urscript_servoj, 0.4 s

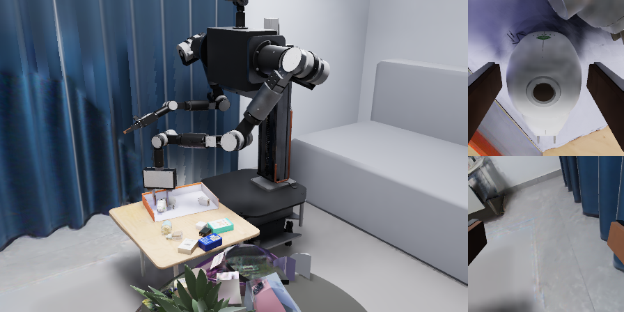R joints 68 -79 -76 -114 32 27 1, 476 -471 249, 93 0 -36, -12 -95 -30, 74. L joints -113 -116 149 -50 -7 83 68, 516 23 42, 1 0 -100, -78 63 -1, 52. Torso joints 406. Base. Camera 1196 1643 898, -52 -78 -34, -83 55 0
servoj([1.1827, -1.3789, -1.3230, -1.9951, 0.5524, 0.4711, 0.0245]) # right
rq_move(0) # right
servoj([-1.9729, -2.0178, 2.6042, -0.8774, -0.1280, 1.4537, 1.1829]) # left
rq_move(77) # left
set_torso([0.406])
set_base([0.000, 0.000, 0.0000])

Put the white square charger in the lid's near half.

servoj([-1.9696, -1.9902, 2.5975, -1.0729, -0.1354, 1.6204, 1.1401]) # left
rq_move(74) # left
set_base([0.000, 0.000, -0.0002])
